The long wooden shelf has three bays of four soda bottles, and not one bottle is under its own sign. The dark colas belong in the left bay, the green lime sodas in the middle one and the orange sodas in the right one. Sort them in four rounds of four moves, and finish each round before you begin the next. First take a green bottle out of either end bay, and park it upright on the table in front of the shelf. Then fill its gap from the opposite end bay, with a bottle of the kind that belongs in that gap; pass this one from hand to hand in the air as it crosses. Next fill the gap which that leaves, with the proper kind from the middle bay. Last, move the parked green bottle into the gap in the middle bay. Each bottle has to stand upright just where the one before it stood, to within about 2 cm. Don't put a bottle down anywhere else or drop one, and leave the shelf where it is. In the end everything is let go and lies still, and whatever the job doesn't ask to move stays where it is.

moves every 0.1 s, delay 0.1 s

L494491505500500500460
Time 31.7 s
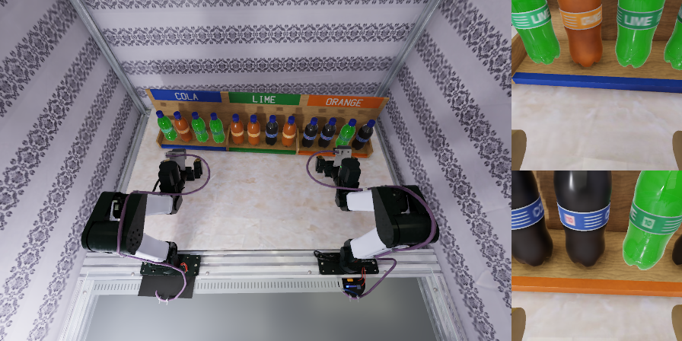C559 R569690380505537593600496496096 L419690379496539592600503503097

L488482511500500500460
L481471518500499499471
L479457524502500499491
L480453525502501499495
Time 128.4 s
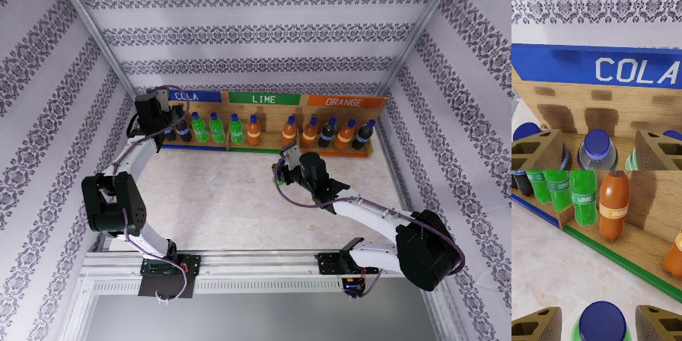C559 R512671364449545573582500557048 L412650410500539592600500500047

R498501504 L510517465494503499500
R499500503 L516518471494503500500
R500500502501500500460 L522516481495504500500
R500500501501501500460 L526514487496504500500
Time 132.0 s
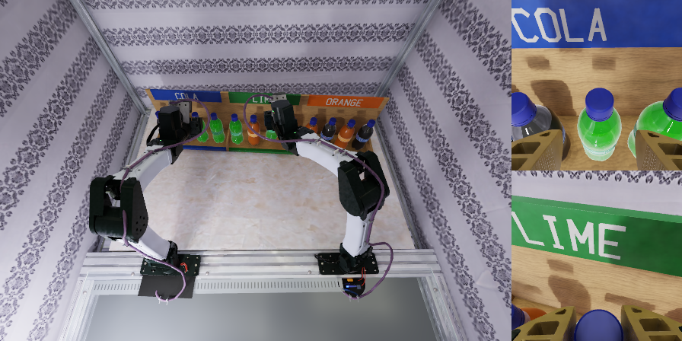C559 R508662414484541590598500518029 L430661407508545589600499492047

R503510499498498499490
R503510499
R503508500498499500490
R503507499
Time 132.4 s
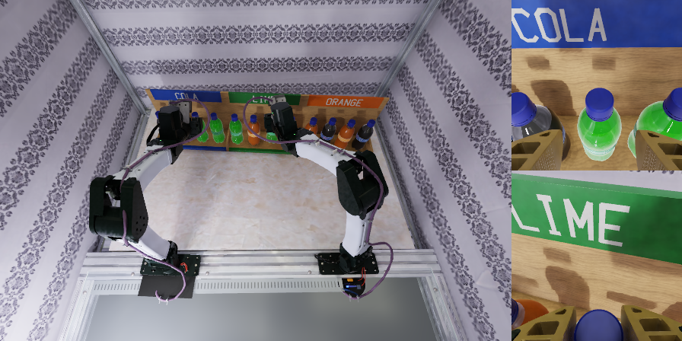C559 R508664414484543589598499518029 L430661407508545589600499492047

R503506499
R503504499
R503504499
R503504499
R503504499
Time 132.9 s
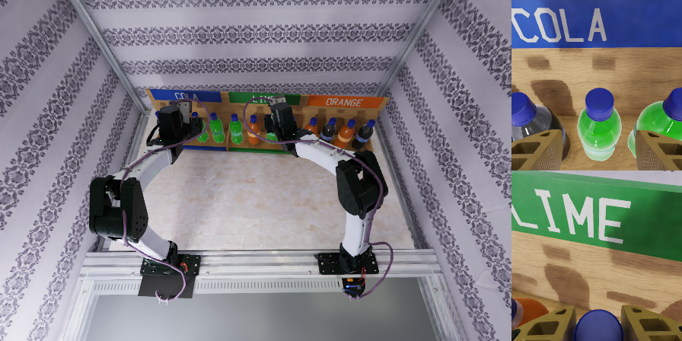C559 R508665414484543589598499518029 L430661407508545589600499492047

R502503500
hold
R501497501
R500497500
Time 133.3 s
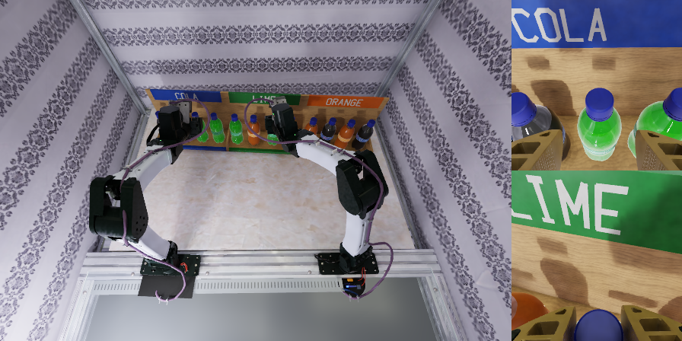C559 R509666413483545588598499519029 L430661407508545589600499492047

R500497500
R499497500
R500497500
R500496500
R500496500
R500496500
R500496500
R500496501
R500496501
R500496500
R500497500
R500497501
R499497500
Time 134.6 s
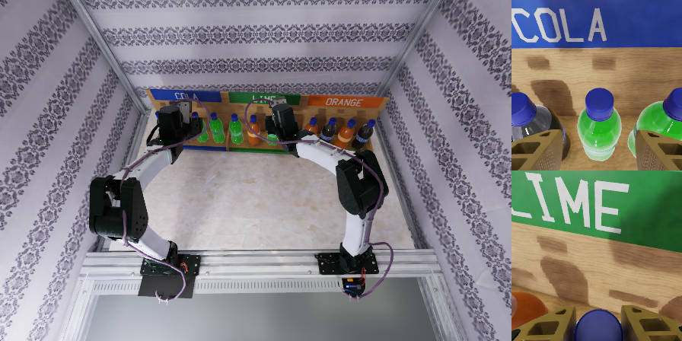C559 R509667413483545588598499519029 L430661407508545589600499492047

R500497500
R500498500
R500498500
R500501500 L501506511
R500504500 L503512523
R500504500 L503515531
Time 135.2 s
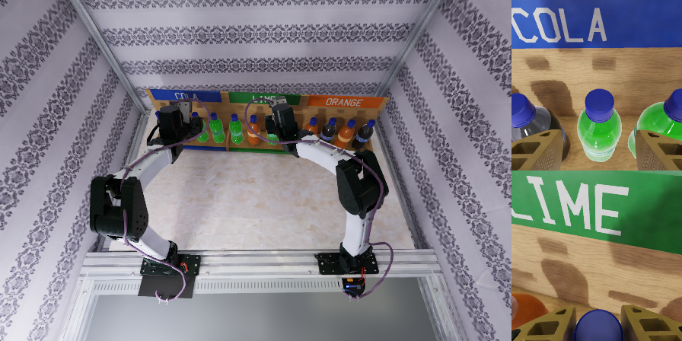C559 R509666414483544588598500519028 L430663410508546589600499492047

R500504500 L503514533
R500503500500500499521 L502505525503500499500
R500502499500500499521 L502496520505500499500
R500503499500499499518 L502491512506500499500
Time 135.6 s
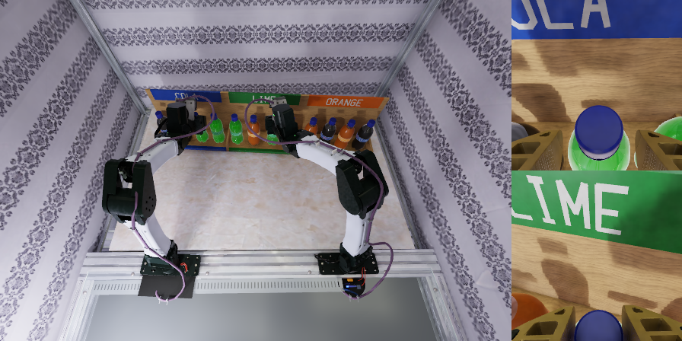C559 R508665414482541589598501519048 L431670417507549587600499492047

R501509497497499498500 L501489508506500499500
R502500494495499497500 L501491505505500499500
R503488493495500497500 L501493505504500499500
R504477486495500497500 L501493504504500499500
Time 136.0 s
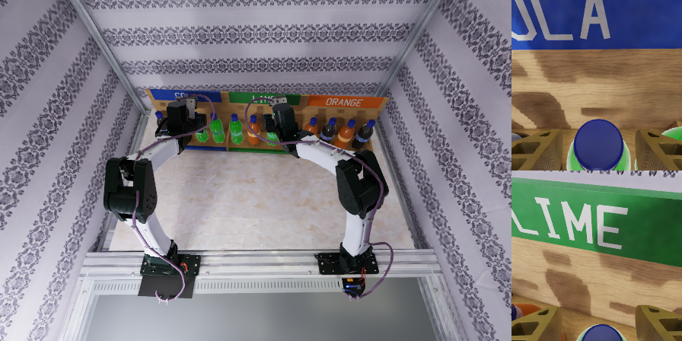C559 R508665414482541589598500519048 L431669418508548588600499492047

R505465480497500498500 L501493504504500499500
R506468469499500499511 L500495504503500500500
R508478460499501499511 L500497502
R511497454497502497507 L500499501501500500460
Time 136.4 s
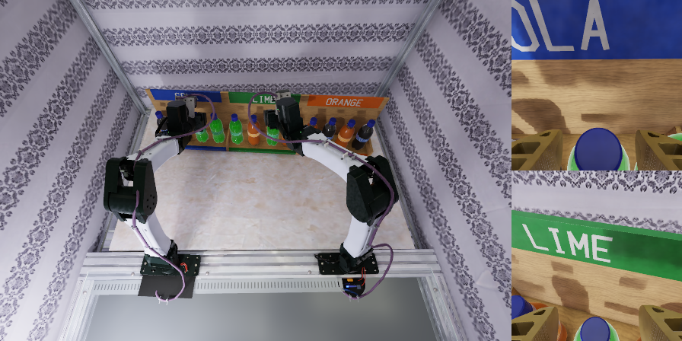C559 R511651408481538591598501520058 L431667419508545589600499492047

R514512453496503496500 L500500501500500500460
R523519461497505496500 L500501500500500500472
R532520468499507498500 L500501500500500500472
R537517479503508499500 L500501500500500500472
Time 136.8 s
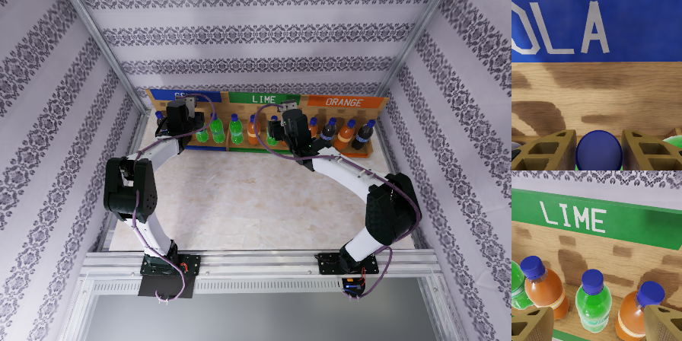C559 R517655393483540590598499519059 L431667419508544589600499492029

R540514487505509500500
R543512494507510500500 L501486504505500499490
R545511497508510500500 L501471508510500499490
R531506498506507500500 L501471508510500499490
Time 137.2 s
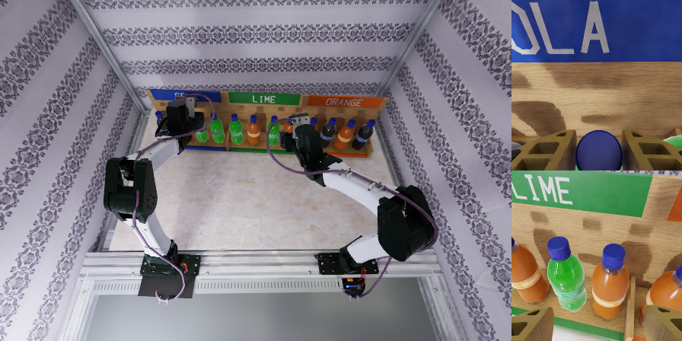C559 R528661389489536592599499513059 L431667419508544589600499492029

R530505498507506500500 L500458504510500499490
R532506497507506500500 L500445499510500499490
R540512494507507500500 L499440486509500499490
R541514494507507500500 L499438472509500499490
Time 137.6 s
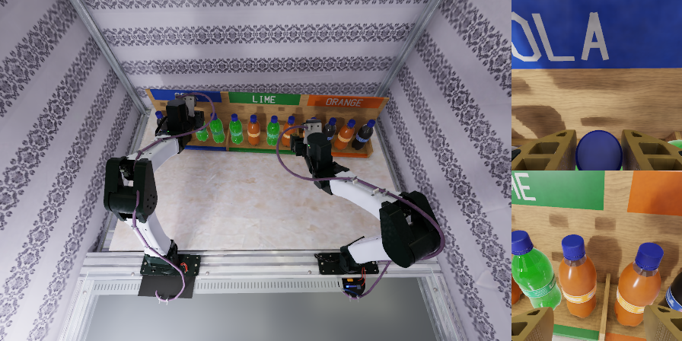C559 R539664387496531595600498505059 L431665420508544590600499492029

R536511495508506500500 L499443458508500499490
R532509495508505500500 L499451450508500499490
R528506496508503501500 L504468448506501499490
R526505496508502501500 L512481449504503499490
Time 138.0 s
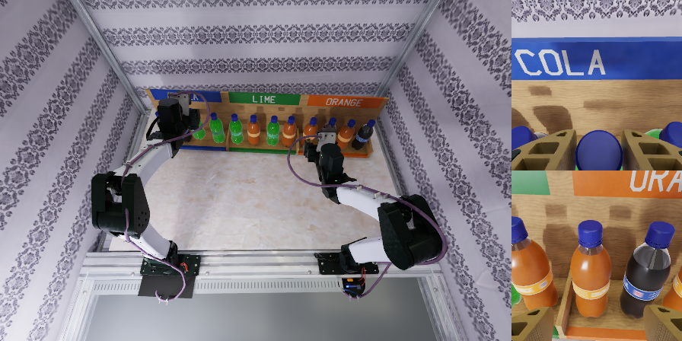C559 R552669385504525597600497496059 L430654409508539592600499491029

R522505497508502501500 L521487452503505499490
R519507499506501500500 L526485455503507499490
R516510503505501500500 L528481459505508499490
R515515506 L529480461506509499490
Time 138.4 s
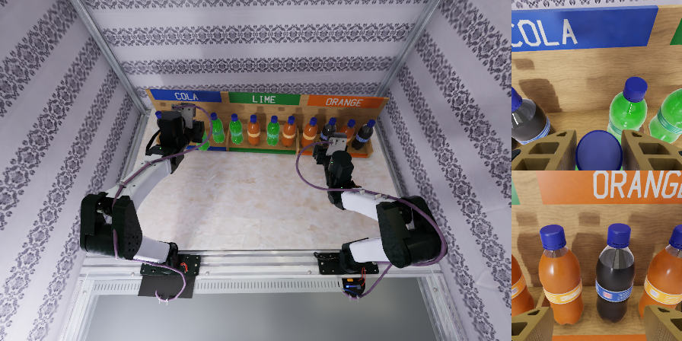C559 R561668384509515598600499491059 L438655396516541590599499483029

R512519508 L532483463505510499490
R509518510499498500500 L534486465505512499490
R504516511 L535487466504513499490
R502516513498498500500 L535488466504513499490
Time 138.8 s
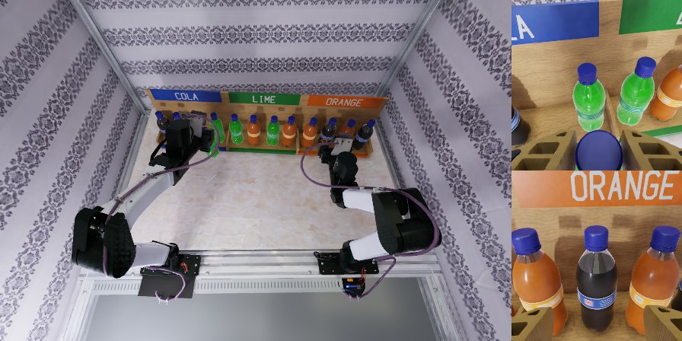C559 R566671387510513599599500490059 L450656387526541587596499472029

R500512514498498500500 L536487466505513499490
R499509516 L537487466505514498490
R499506517 L537488466505513498490
R498506516 L536487467505513498490
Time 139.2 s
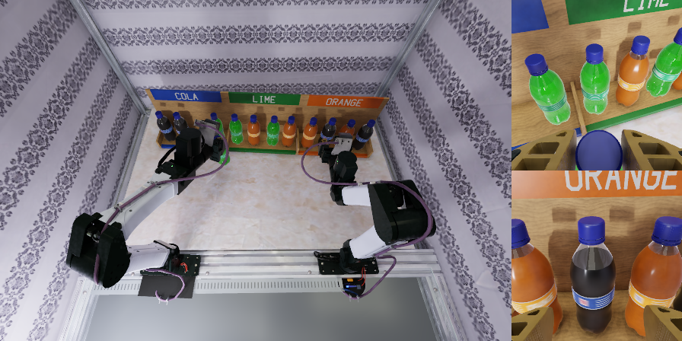C559 R566673389510513599599500490059 L462657378538542583591499459029

R498508515498498499500 L532493470506511498490
R498509514497498499500 L527499474506509497490
R498509512497498500500 L515506482506506497490
R498508509497498500500 L508505491508503496490
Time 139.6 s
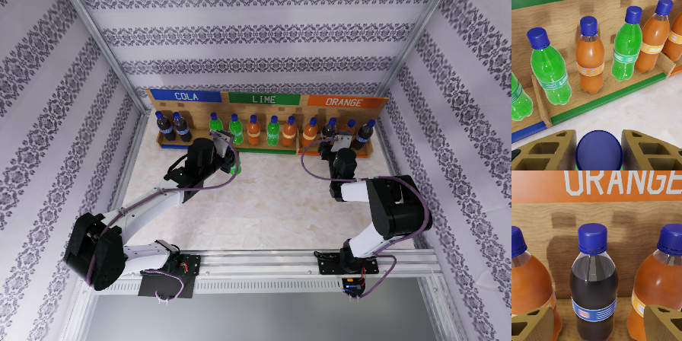C559 R566672392510512599600500490059 L472664369547545576585499448029

R498510507497498500500 L503499498509501495490
R498511506496498500500 L503496500508501496490
R498511506496499500500 L502494499506501497490
R498511506496499500500 L501493498505501497490
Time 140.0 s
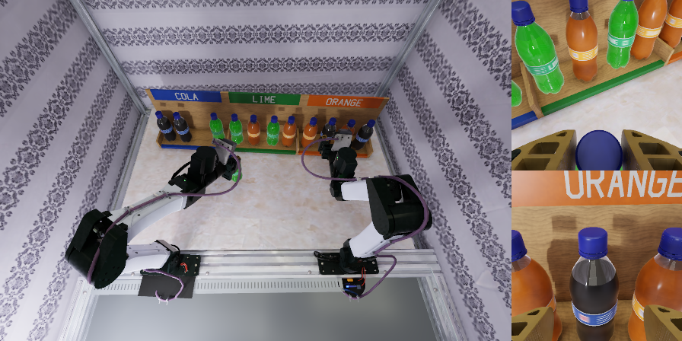C559 R566672393509512599600500491059 L472669369547545576585499448029

R498510505496499500500 L501494497504501498490
R499509502497499500500 L500496497503501499490
R499507500 L500498497
R500506500 L499500496502501499490
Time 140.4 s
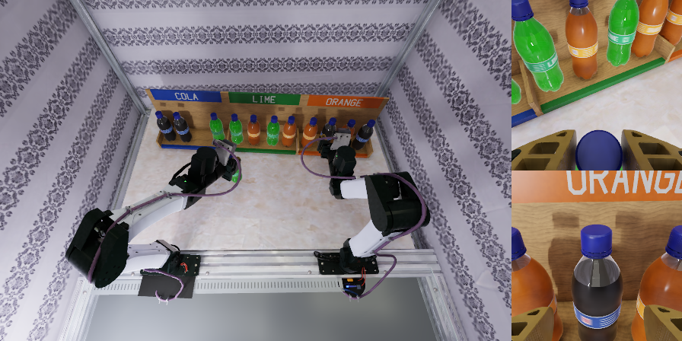C559 R566674394508514599600500492059 L472670368547546576585499448029

R500505499 L499501495502501500490
R501503500 L500499496
L500499496
L499498496
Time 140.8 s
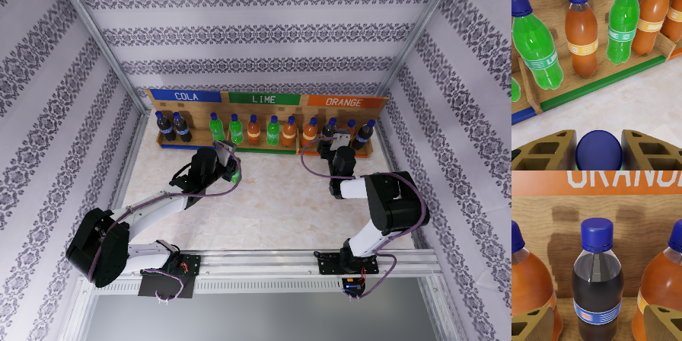C559 R566675394508515599600499492059 L472671368547546575585499448029

L499498496
L500498496
L499499496
L499499496
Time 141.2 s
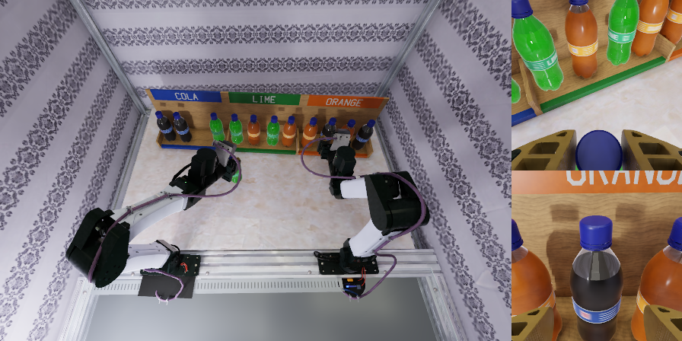C559 R566675394508515598600499492059 L472671368547545576585499448029

L499499496
L499499497
L499499498
hold
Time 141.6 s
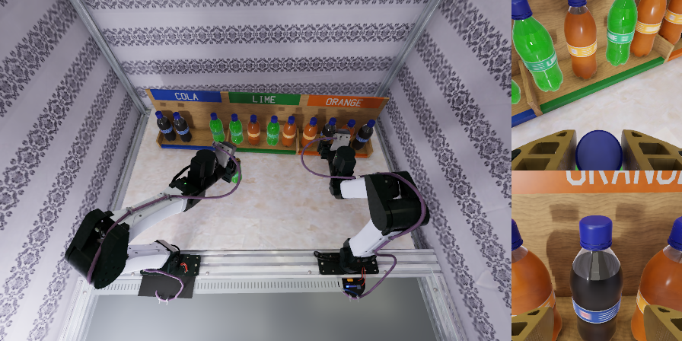C559 R566675394508515598600499492059 L471671368548544576585499447029

hold
hold
R499501513 L500499499499500500521
R498503525500499500500 L500499499499500500521
R499504534 L500499499499500500518
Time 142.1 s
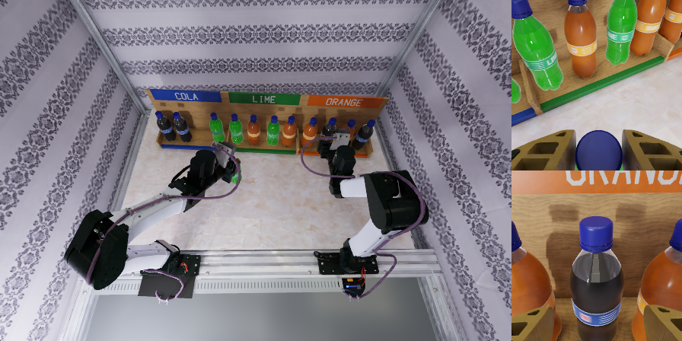C559 R566675398508515599600499492059 L471670367548543576585499447048

R501505533
R502505523 L499492497
R503505515499501499500 L497480494
R502504505 L497466493499502500500
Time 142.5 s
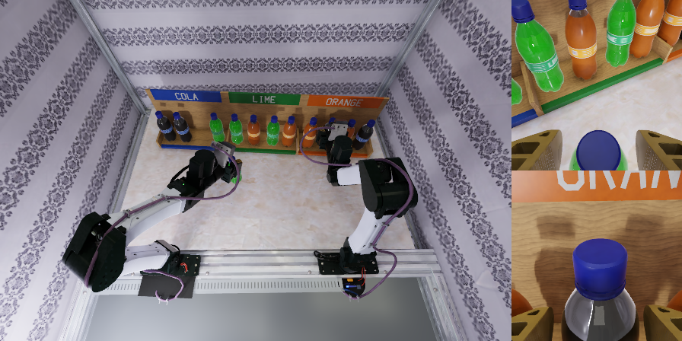C559 R567676407508514599600500492059 L471668366548545576585499447048

R501504502 L497457494500505500500
R501505500 L502463497498513501528
R501505500 L506473499496520503528
R501505500 L510482505495525503516
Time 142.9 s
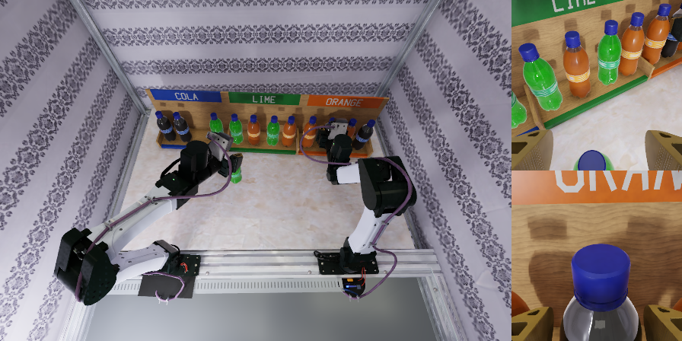C559 R567676407508514599600500492059 L472652366556539573580500440075

R501504500 L517489507495528504500
R501504500 L524498510494531504500
R501504499 L525501510494531504500
R501503500499500500460 L524501509495532502500
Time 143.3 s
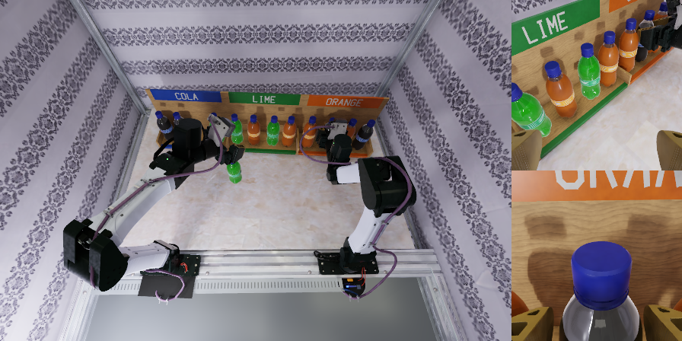C559 R567677407508515599600499492059 L478645371572541556562501421076

R501501500500500500460 L523502507495531502500
R500500500500500500460 L522505504495531501500
R501500500500500500460 L520508501495531501500
R500485502505500501460 L517512499494531501500
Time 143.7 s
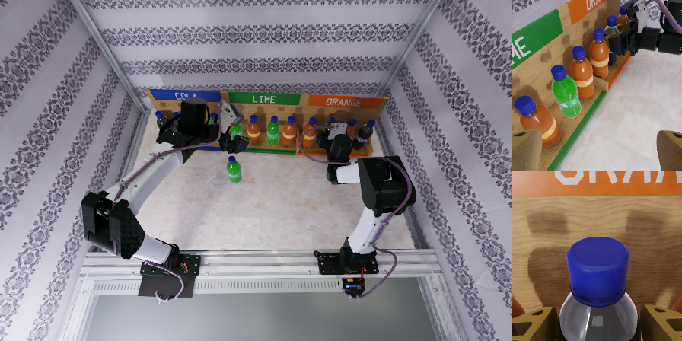C559 R567677407508515598600499492054 L486642375584542534537502407076

R500471505511500501490 L515514497494530502500
R500458501510500501490 L512516496493522501500
R500445496510500501490 L510518494492514501500
R499440484510500501490 L508519493492508501500
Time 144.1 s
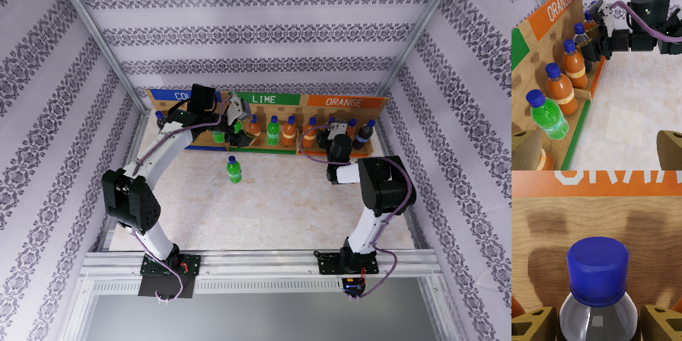C559 R567677407508517598600499492054 L491642377589543515515503401076

R498435473512500501490 L510517496492505501500
R496439462514499502490 L511516499493503500500
R494453455512498502490 L512516499493503500500
R488466455510495501490 L511516500493502500500
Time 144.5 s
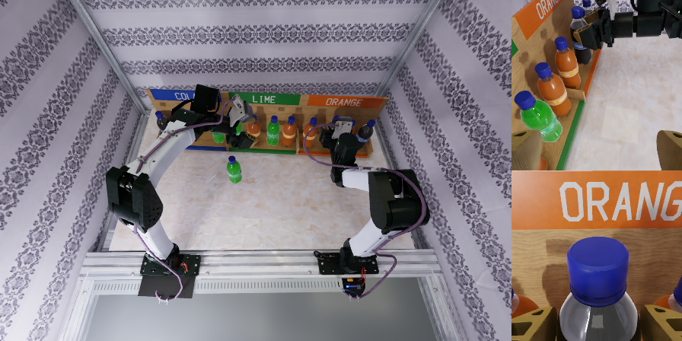C559 R567667398508515599600499492054 L493643376589543512512503401076

R480470457509492501490 L510517503493501500500
R468468465511488501490 L508516504494501500500
R461466471512485502490 L506514505494500500500
R453466480512481502490 L504513505494500500500
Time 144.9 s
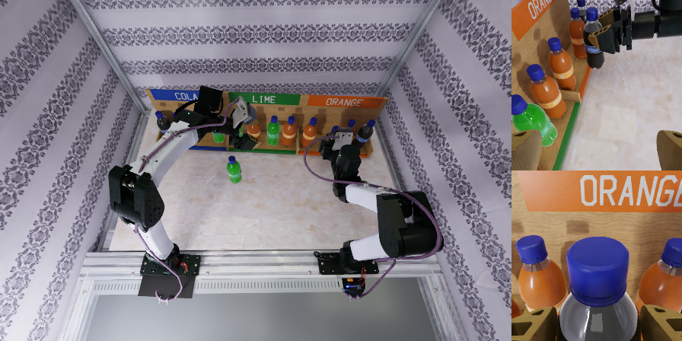C559 R561667387501517599600499499054 L495644375589543511511502401076

R450469484512479502490 L504512505494500500500
R448470487512477502490 L504513505494500500500
R447470488512475502490 L503512505494500500500
R446470488512474503490 L503510503495500500500
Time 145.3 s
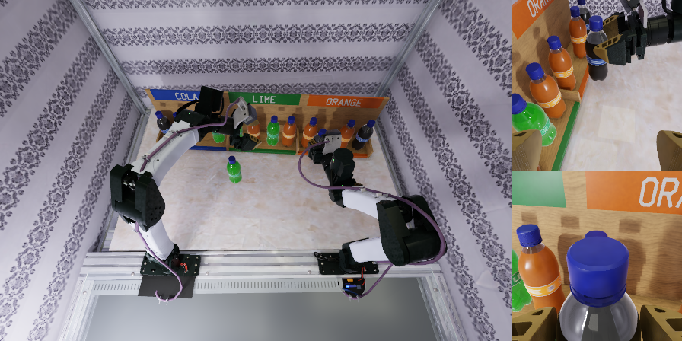C559 R548667385483517597598499518054 L495647376589544510511500401076

R445471489512472503490 L502503501497500499500
R444472490511470503490 L501498500
R444469492511469503490 L501496499
R445463493512469504490 L501497499
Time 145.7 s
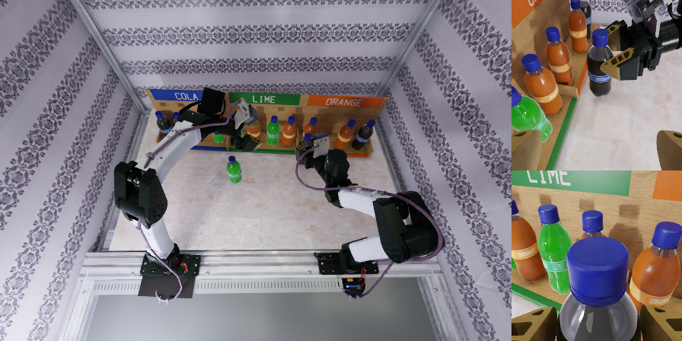C559 R533670382457520588590501544054 L495648377589544509512497401076

R447461493513468504490 L500498499
R451465491512468503490
R455470489510467503490
R459472488509468503490
